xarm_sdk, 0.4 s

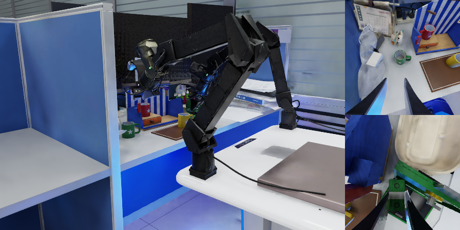R 394 -152 55, 41 6 -91, 13 -99 -1, 25. L 306 264 175, 74 -21 -64, -27 -96 -1, 29. Camera -442 910 365, 65 -71 -25, -74 -68 0
right.set_servo_cartesian([394.4, -152.2, 55.1, -179.5, -24.2, 7.4])
right.set_gripper_position(246)
left.set_servo_cartesian([306.0, 263.8, 175.1, -179.5, -50.0, -16.2])
left.set_gripper_position(281)

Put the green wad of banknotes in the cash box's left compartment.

right.set_servo_cartesian([399.2, -157.0, 56.1, -180.1, -24.7, 6.2])
right.set_gripper_position(178)
left.set_servo_cartesian([306.1, 263.7, 175.4, -179.7, -50.0, -16.1])
left.set_gripper_position(292)
